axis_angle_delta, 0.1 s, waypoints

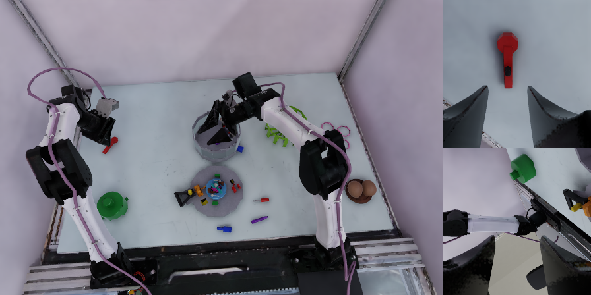R 368 32 195, -6 86 -50, -29 -50 -82, 46. L 463 421 60, 27 -16 -95, -53 -85 0, 41. Camera -91 5 923, 49 -2 -87, -7 -100 -1

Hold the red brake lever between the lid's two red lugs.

right position: 0.0 0.0 0.0; rotation: -0.67 -0.68 -0.29 0.8; gripper: 4.7
left position: -0.2 0.0 -0.2; rotation: -0.26 0.62 0.74 0.7; gripper: 4.2
